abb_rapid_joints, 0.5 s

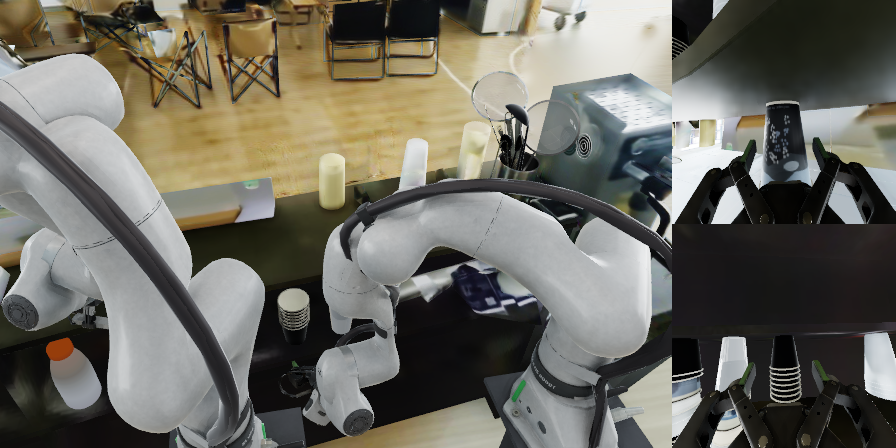R joints 55 78 7 -102 -133 114 -4, 378 107 62, 86 18 -47, -20 98 0, 90. L joints 58 22 -16 -141 -109 131 -15, 487 521 390, 84 -28 -46, 32 95 0, 90. Camera -462 205 1209, 76 -15 -63, -18 -98 1
T_ROB_R: MoveAbsJ [54.7,77.9,6.9,-101.9,-133.2,113.6,-3.6], vmax, fine, tool0;
T_ROB_R: g_MoveTo 90.3;
T_ROB_L: MoveAbsJ [57.7,21.7,-16.4,-141.4,-108.6,130.6,-14.6], vmax, fine, tool0;
T_ROB_L: g_MoveTo 90.2;

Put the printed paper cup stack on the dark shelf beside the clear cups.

T_ROB_R: g_MoveTo 90.5;
T_ROB_L: MoveAbsJ [56.5,23.2,-17.1,-139.2,-109.9,132.0,-15.3], vmax, fine, tool0;
T_ROB_L: g_MoveTo 90.8;
